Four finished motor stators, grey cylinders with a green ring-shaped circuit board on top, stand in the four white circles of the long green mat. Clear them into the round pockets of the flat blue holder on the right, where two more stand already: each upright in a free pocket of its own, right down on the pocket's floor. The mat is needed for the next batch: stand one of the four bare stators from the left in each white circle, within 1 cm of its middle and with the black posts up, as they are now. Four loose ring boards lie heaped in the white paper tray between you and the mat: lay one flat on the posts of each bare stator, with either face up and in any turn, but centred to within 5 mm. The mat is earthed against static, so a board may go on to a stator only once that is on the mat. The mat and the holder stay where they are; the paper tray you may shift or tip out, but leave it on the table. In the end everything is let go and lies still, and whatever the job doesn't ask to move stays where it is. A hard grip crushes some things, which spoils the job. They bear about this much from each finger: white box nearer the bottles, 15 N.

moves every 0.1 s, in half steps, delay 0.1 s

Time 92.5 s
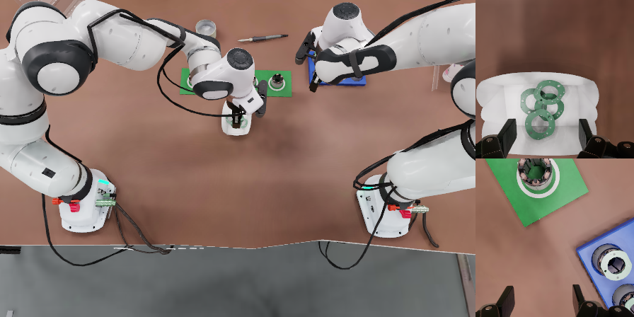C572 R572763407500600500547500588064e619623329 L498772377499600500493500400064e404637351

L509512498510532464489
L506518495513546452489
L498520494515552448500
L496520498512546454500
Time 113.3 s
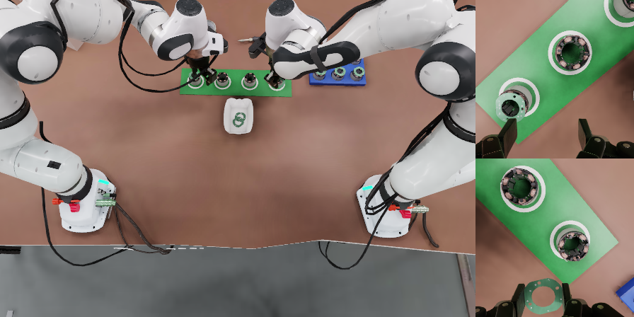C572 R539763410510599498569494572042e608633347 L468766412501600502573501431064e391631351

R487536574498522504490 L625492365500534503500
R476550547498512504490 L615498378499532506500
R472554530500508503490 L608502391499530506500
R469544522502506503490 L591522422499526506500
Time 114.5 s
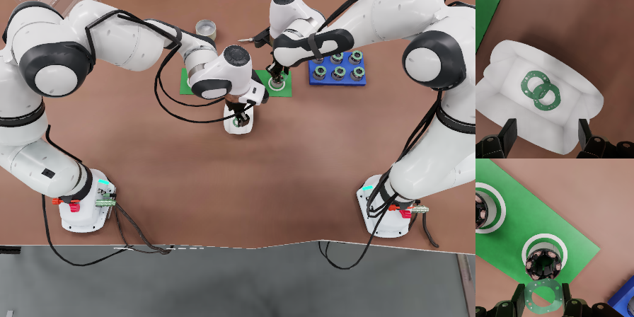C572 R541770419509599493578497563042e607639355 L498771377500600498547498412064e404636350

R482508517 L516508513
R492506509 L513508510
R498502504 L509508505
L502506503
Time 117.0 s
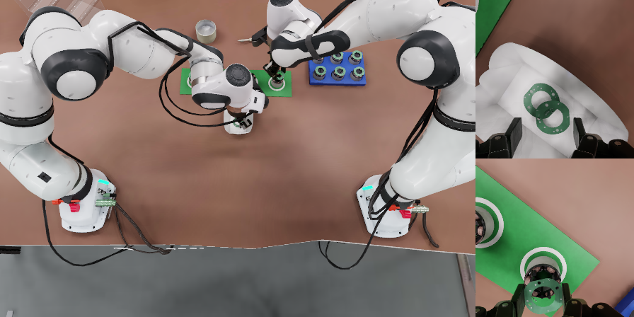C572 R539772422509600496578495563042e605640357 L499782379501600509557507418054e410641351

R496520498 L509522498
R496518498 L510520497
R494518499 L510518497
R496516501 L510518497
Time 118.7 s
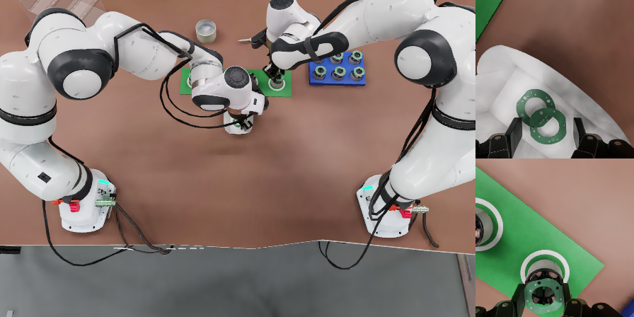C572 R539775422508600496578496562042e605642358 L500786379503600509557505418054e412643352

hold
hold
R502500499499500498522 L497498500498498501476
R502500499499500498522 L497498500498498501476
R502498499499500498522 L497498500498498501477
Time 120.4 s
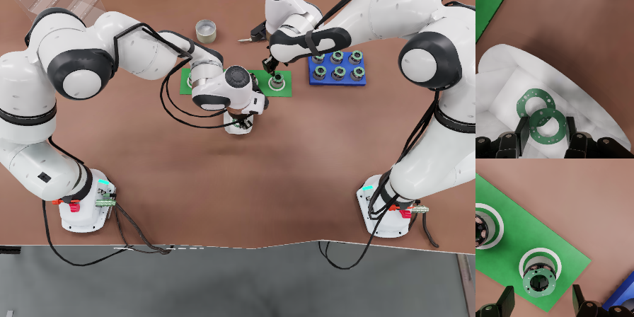C572 R539767424511599498578493562064e605639356 L500786379502600508558506419039e412643352

R499492483495500504500
R499492483495500504500
R499492483497500505500
R499492483497500505500
R502492486
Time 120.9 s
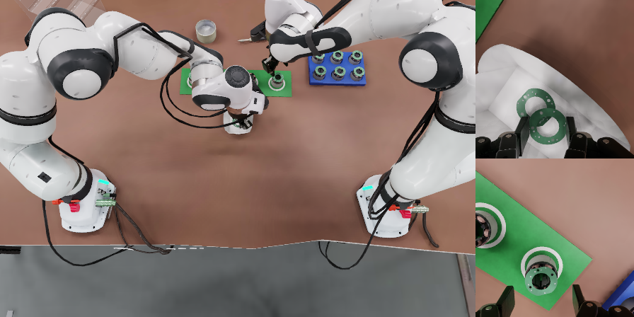C572 R538766424510599497578494562064e605639355 L500786379502600508558505419039e412643352

R505494491
R506498495
R506500498
hold
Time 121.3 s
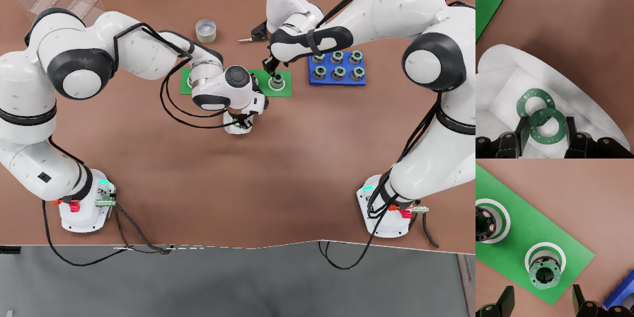C572 R539765422509599496578495562064e606638354 L500786379502600508558505419039e412643352

R497504502
R495502504
R495502504
R495502504
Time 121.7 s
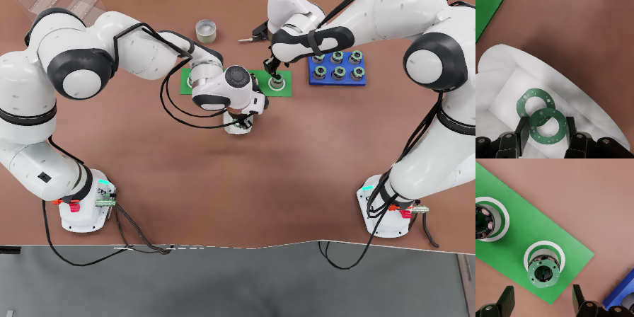C572 R539765422509600496578495562064e607638354 L500786379502600508558505419039e412643352

R497502502
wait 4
R511500501 L500482500
R524498501 L500466500
R547494501 L500430500
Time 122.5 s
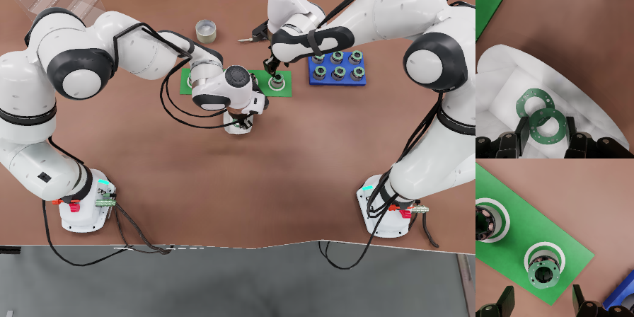C572 R539765422509600496578496563064e607637354 L500785379503600508558505419039e411642352

R565488502 L496398501
R566484499 L458382515501498502490
R559482497 L423378528500496503490
R538484493 L377414554498492504490
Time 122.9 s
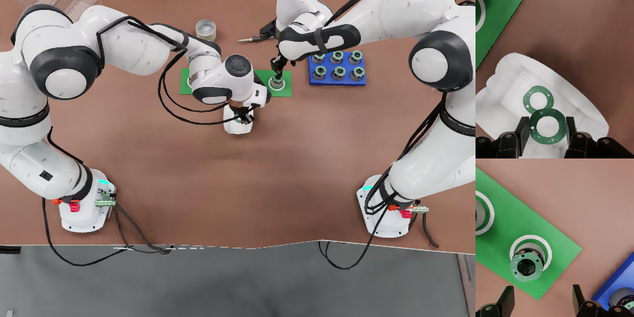C572 R547765423508600496578496562064e609636353 L500773379503600506558503419039e406637349

R519488492 L349450577497488502490
R509490493 L361480608494484502490
R505492493 L387494631494484502490
R505494496 L452496645493486501490
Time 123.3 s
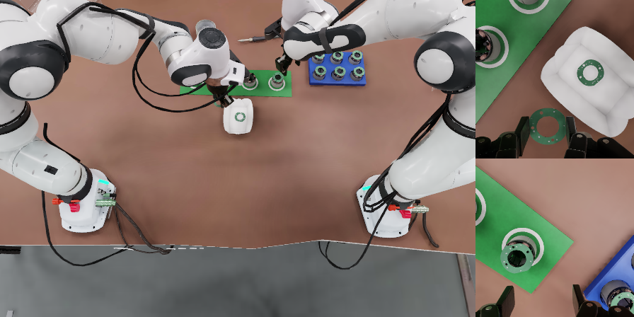C572 R550764423508600496578496562064e611634351 L480764392501600503563502422039e394629345

R505494496 L504498650493486501490
R505494496 L549500635492488499490
R503494498 L576510621492492499490
R502496499 L575530594493496501490
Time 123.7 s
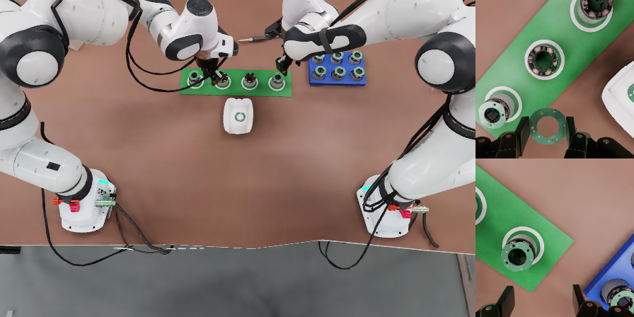C572 R550764422508600496578496562064e611634351 L475761412501600501568500427039e392632351

L564546574494498502490
L545554551
L530554538
L517546528
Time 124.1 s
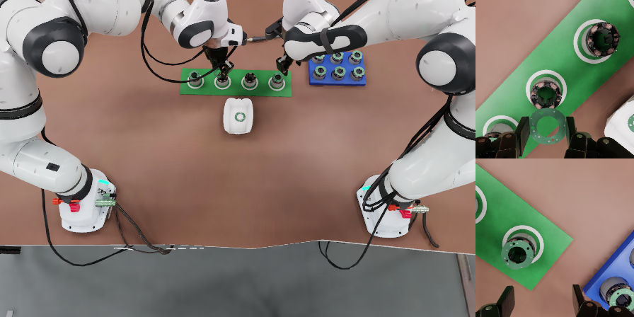C572 R550763422509600496578496562064e611633350 L482766420503600497569496428039e396640360

L510536525505500503490
L509524524507500505490
L510516525508502504490
L511512527508502504490
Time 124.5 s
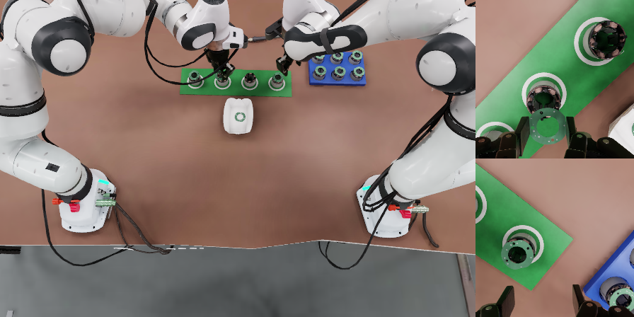C572 R550763422509600496578496562064e611633350 L483770420502600495569495428039e398642363

L511512527508500504490
L510512525507500502490
L510512525507500502490
L509512521507500502490
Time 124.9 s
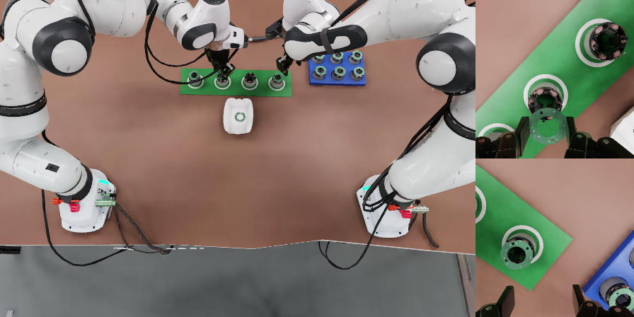C572 R550763422509600496578496562064e611633350 L483770422502600496569496428039e398643363

L508510514
L508506507
L504502502
hold
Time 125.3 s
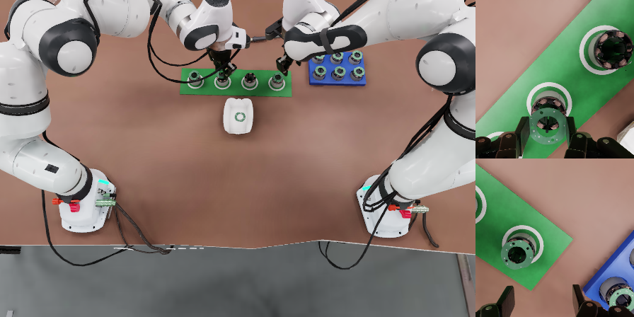C572 R550763422509600496578495563064e611633350 L484772424501600498569498427039e400645364

L497496500
L497496500
L496496498
L496496498
L496496498
L496496498
L496496498
L496496498
L497502500
L498506501
L498512501
L500516500
L500518500
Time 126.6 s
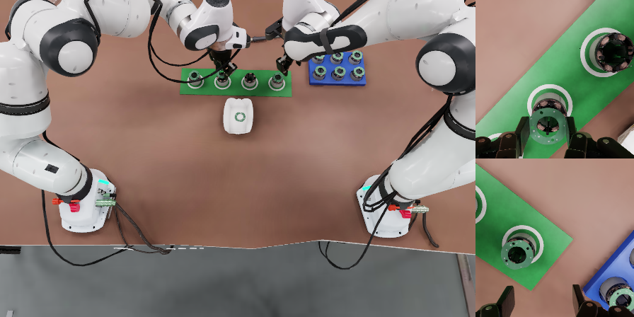C572 R550763422509600496578495562064e611633350 L484772424501600499569499428038e400645364

L500520497
L502522496
L502524496
L502524496
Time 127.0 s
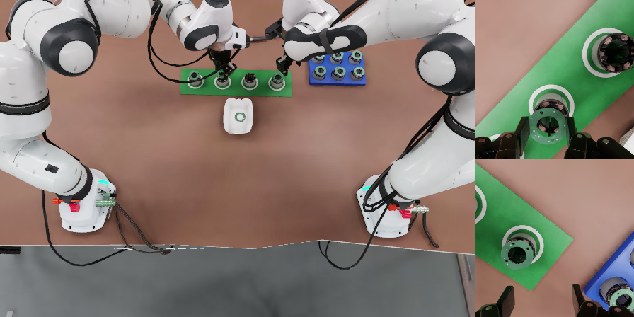C572 R550763422509600496578496562064e611633350 L484772424501600499569499428038e400645364

L502522496
L502520496
L503516495
L503514495
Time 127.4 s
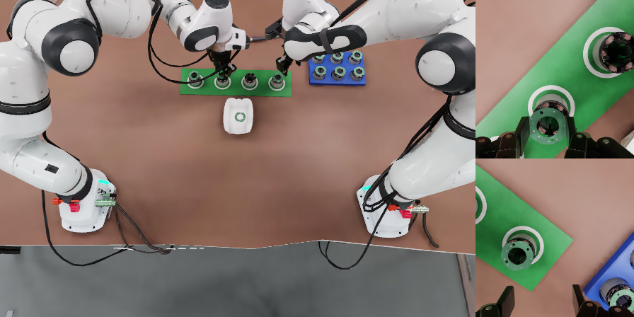C572 R550763422508600496578496562064e611634350 L484774424501600499569499428038e400646365

L502512496
L502508496
L502504499
hold
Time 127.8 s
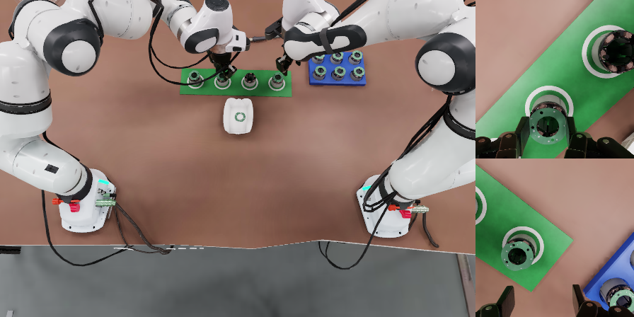C572 R550763422508600496578496562064e611634350 L484775424501600499569498428038e401646365

hold
hold
R516498500 L500498500500500500526
R528496500 L500498500500500500526
R551492500 L500498500500500500526
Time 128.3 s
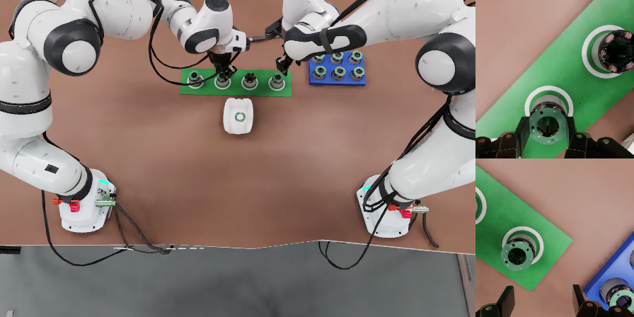C572 R550764423508600496578496562064e611634350 L484775424501600499569498428043e401646365

R567486498 L500498500500500500516
R570484495
R568480489
R550480486 L498486501
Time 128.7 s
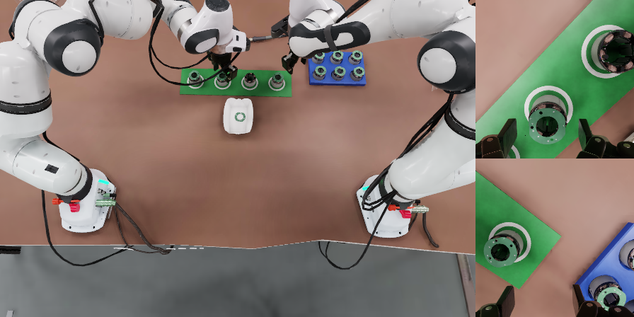C572 R556764425508600495578497562064e613633350 L484775424501600499569498428064e401646365

R535480483 L498474501
R523482481 L498456501
R519486482 L498440501
R518486483 L498440497
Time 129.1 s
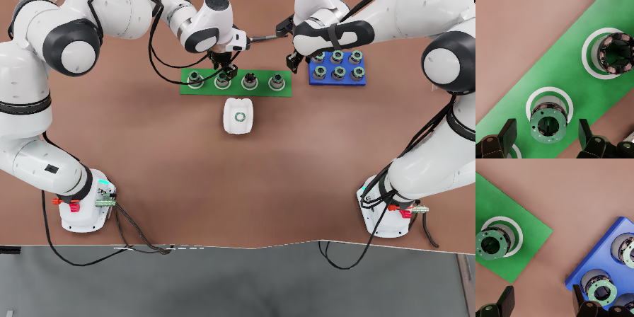C572 R559763425509599495578496562064e614632349 L485774425501600500569499428064e401646365

R518488483 L495446491
R519488485 L494462487493500501500
R516490488 L494476487493498501500
R509494493 L495486484492498499500
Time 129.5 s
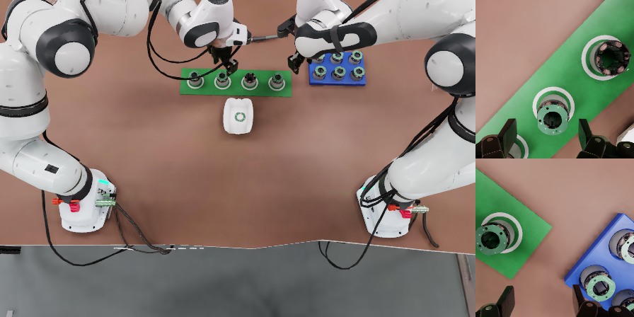C572 R561762423509600496578496562064e614631347 L485767426501600502569501427064e400643362

L495490484490498500500
R496502501 L495492484490498500500
R494504502 L496490485492498499500
R495504504 L497490490494500499500
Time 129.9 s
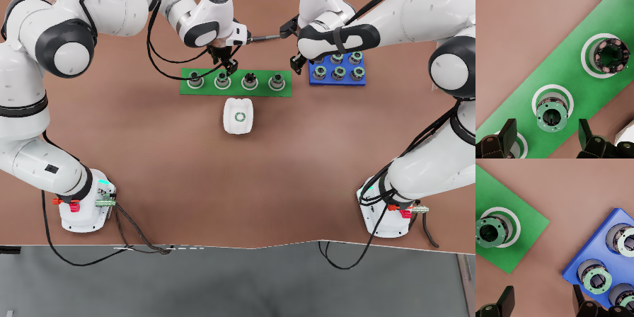C572 R562761422509600497578495562064e615629345 L484767425501600501569500428064e399643362

R495504504 L498490494
R495504504 L498494497
R495504504
R495504504
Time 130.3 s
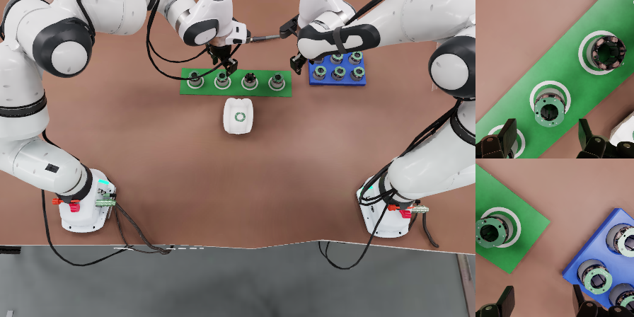C572 R562761422509600497578495562064e615629345 L484766424501600499570498429064e399642362

R495504504
R495504504
R482506497 L488498497500500500521
R469506486 L476496496500500500521
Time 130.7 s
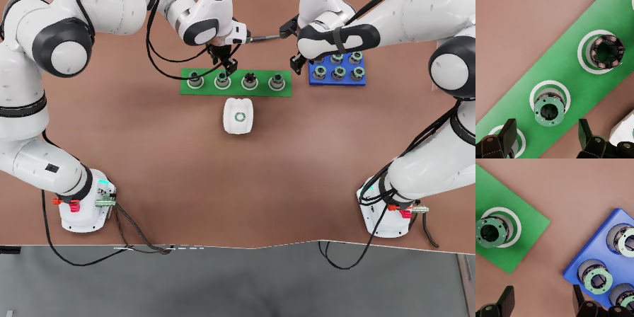C572 R562761422509600497578495563064e615630345 L484766424501600499569498428064e398642362

R439506469498494501500 L448490490500498500521
R414506453498490501500 L426482484500496500509
R382506435500474503500 L396472478503490500500
R358508421501460504500 L375466474504486499500
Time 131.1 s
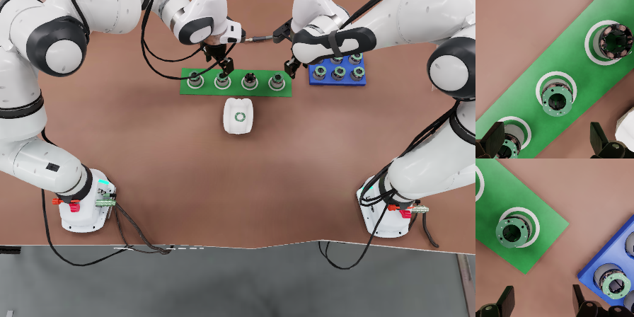C572 R554762417507600496574497567064e613630345 L478765423500600497570497429085e396639360

R346508413502448506500 L361462470506482501500
R346510413504440505500 L355460465507480499500
R353510418504438505500 L365462465507482499500
R356512425505436503500 L377466467508484501500
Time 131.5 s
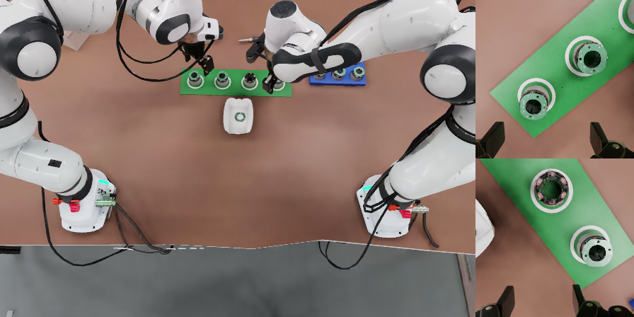C572 R531762402503600497555501583064e608631344 L459760420500600496576498435085e387630352

R367518435505440503500 L398472471508486501500
R374524442505442503500 L416476478509488498500
R400538457505452503500 L440482486509490498500
R421550468506460501500 L455486492508492497500
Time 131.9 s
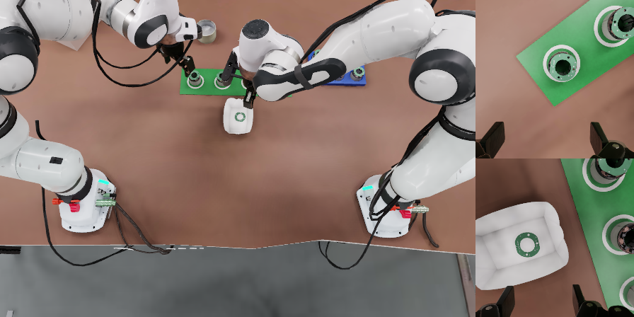C572 R511763388500600497528502596064e601634346 L444756416499600497581499441085e382624341

R449554484504474499500 L475490497506496498500
R467552493506484498500 L487494503506498498500
R481536505506492498500 L495496507506500498500
R489522512508494497500 L498498507506500498500
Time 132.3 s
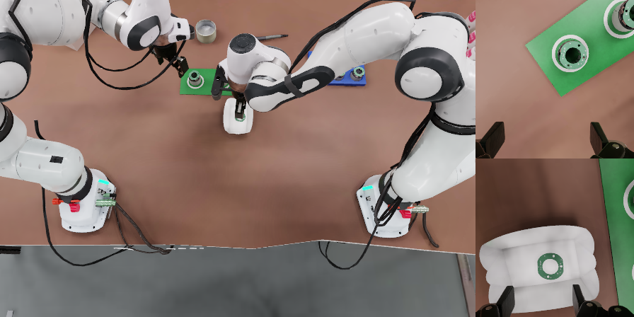C572 R503770383499600496517504599064e597639349 L439755415499600497582500443085e381622337

R494510515508496497500 L499498508506500498500
R495504517509496495500 L499498508506500498500
R497504515509496495500 L499496506
R500506513509496495500 L497496502
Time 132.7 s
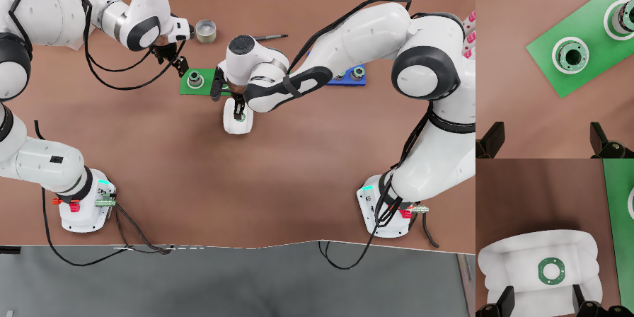C572 R502771383498600496516504599064e596640351 L439755415499600498582500443085e380622337

R499506508508498497500 L498496501
R501504504
hold
hold
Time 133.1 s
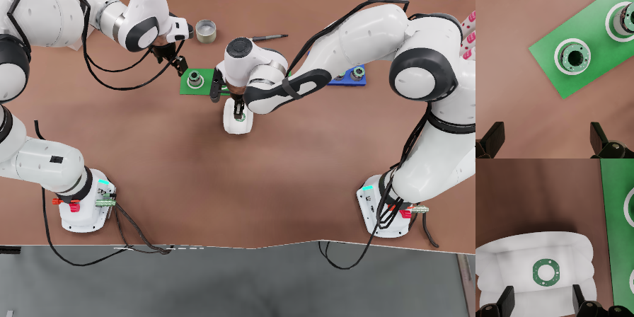C572 R502771384500600500513500599064e595640350 L439754416500600500582500443085e380621336

hold
hold
hold
hold
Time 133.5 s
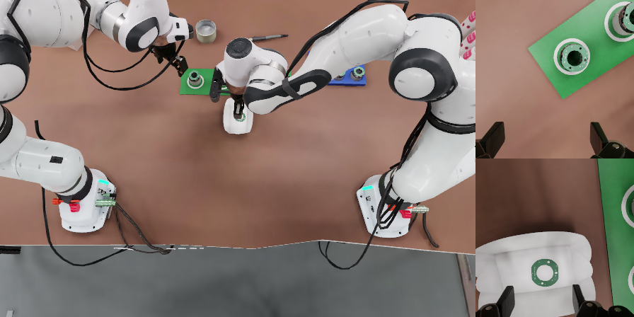C572 R502772384500600500514500599064e595641350 L439754415500600500582500443085e380621336

hold
R499514498499496498489
R500528497497490500489
R499548498497484500490
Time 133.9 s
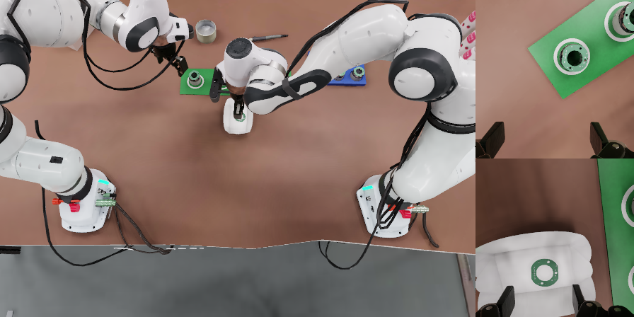C572 R502772384500600500514500599058e594641351 L439754415500600500582500443085e380621336

R498560497496478501500
R493560498497480502500
R492554499497486502500
R490540500498490504500
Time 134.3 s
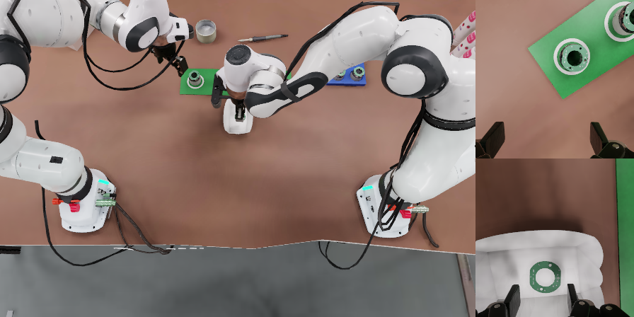C572 R503780384501600499508501600053e593644354 L439754415500600500582500443085e380621336

R490528500498492504500
R491518502500492503500
R494512502500494503500
R494508502500494503500
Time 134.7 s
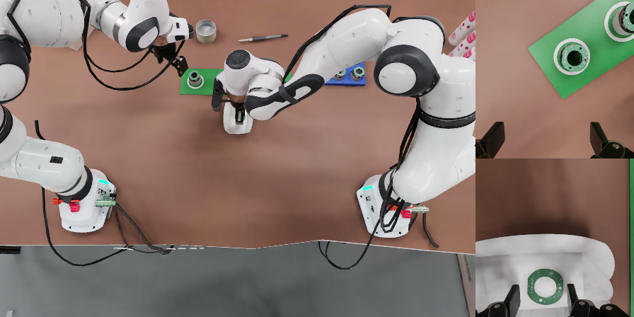C572 R503785384501600499507501600053e591647356 L439754415500600500582500443085e380621336

R496506501500494503500
R496504501500494503500
R494502502501494504500
R493502501501494504500
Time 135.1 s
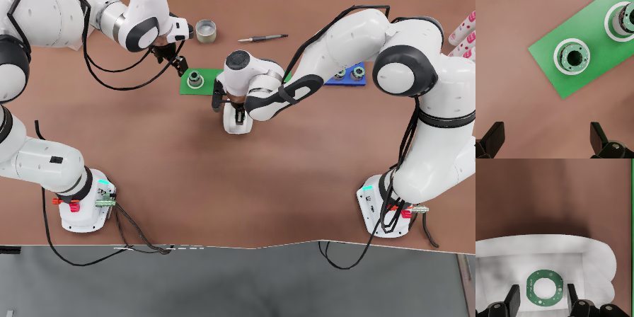C572 R503786384501600499507501600053e591648356 L439754415500600500582500443085e380621336

R494502499500494503500
R499502498500494503500
hold
hold
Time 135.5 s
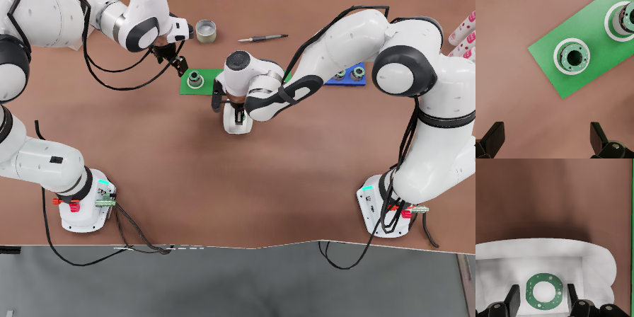C572 R502786384500600499505501600053e590648356 L439754415500600500582500443085e380621336

hold
R503500498
R503500495
R503500495
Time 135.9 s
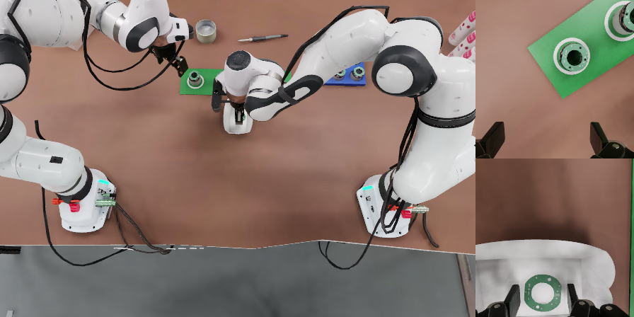C572 R502786384500600499504501600053e590648356 L439754415500600500582500443085e380622336

R502498496
R503498498
hold
R502498499
R502500499499502498493
R502502499499502498493
R502502499499502498493
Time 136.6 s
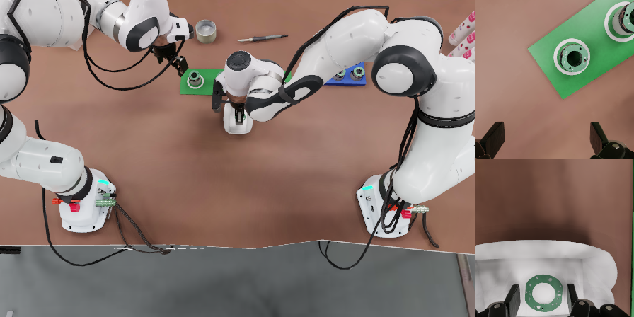C572 R501786384500600499504501600050e590648356 L439754416500600500582500442085e380622336

R504504499
R506504501
R506504501
R506504501
R504502499
R504502499
R504502499
R504502499
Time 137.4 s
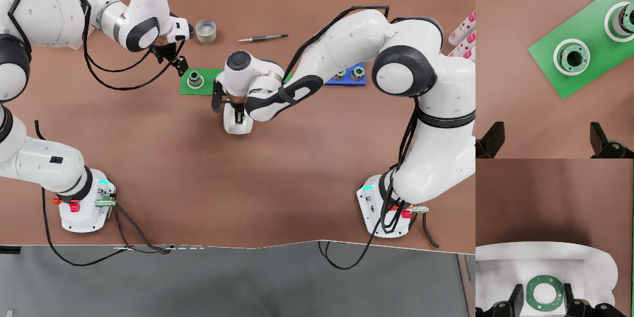C572 R501786384499600499504501600046e590648356 L439754416500600500582500442085e380622336

R504502499
R503502500
hold
hold
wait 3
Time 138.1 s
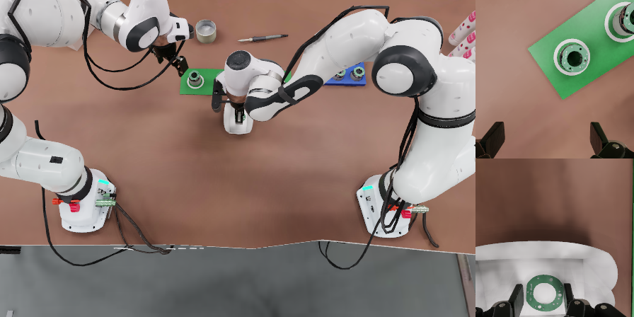C572 R502786384500600498505502600046e590648356 L439754416500600500582500443085e380622336

R502502499500498500484
R502502499500498500484
R502502499500498500484
R500504503501498502490
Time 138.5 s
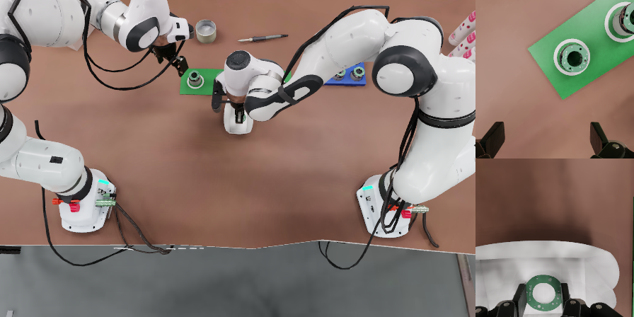C572 R502786383500600498505502600040e590648356 L439754416500600500582500443085e380622336

R498504501501498502490
R498504501501498502490
R498504501
R498504501
R498504501
R498504501
R498504501
R498504501
R498504501
R498504501
R498504501
R498488501
R498472501
R498434501
R498398501
R505364522500520500490
R511342543500542500490
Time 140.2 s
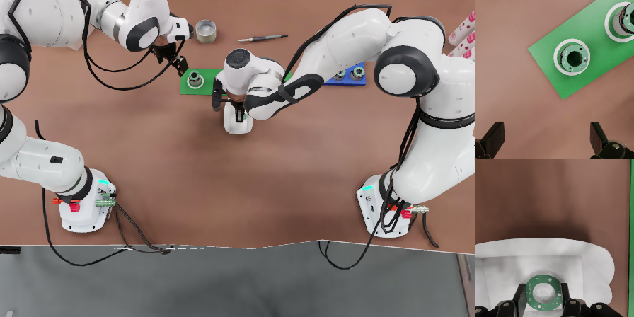C572 R502782384501600498505502600040e591646355 L439754416500600500582500443085e380622336

R520368583499562498490
R524402611499574498490
R528442628499580498490
R523466635497582500490
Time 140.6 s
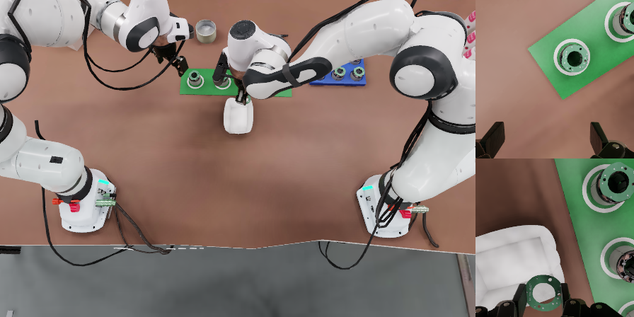C572 R507767396502600498533501595040e596641352 L439754416500600500582500443085e380622336

R514478624496574501490
R502484611494566502490
R489496586495546504490
R482506568495528504490
